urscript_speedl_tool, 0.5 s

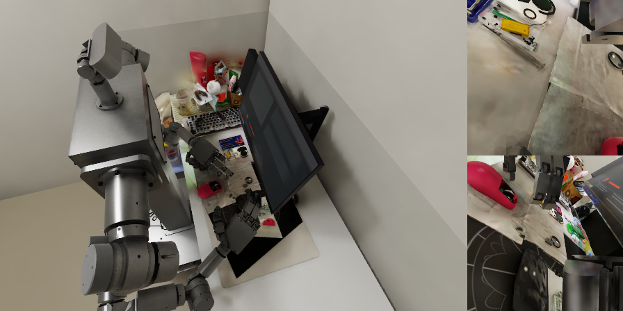R 0 829 338, -23 45 86, -95 8 -30, 109, tips -62 -34 151, -95 -159 147, -70 -178 144, -6 -90 64. L -87 933 570, 22 98 4, 91 -19 -37, 103, tips -60 58 143, -83 173 130, -61 198 127, -11 105 32. Camera 973, 0 82 57, 100 0 0

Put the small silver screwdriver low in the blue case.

speedl(in_tool([0.000, 0.000, 0.000, 0.00, 0.00, 0.00]), a=5) # right
rq_move(25) # right
set_thumb([0.000, 0.000, 0.000]) # right
set_index([0.000, 0.000, 0.000]) # right
set_middle([0.000, 0.000, 0.000]) # right
set_ring([0.000, 0.000, 0.000]) # right
speedl(in_tool([-0.008, 0.009, 0.001, 0.00, 0.00, 0.00]), a=5) # left
rq_move(47) # left
set_thumb([0.000, 0.000, 0.000]) # left
set_index([0.000, 0.000, 0.000]) # left
set_middle([0.000, 0.000, 0.000]) # left
set_ring([0.000, 0.000, 0.000]) # left
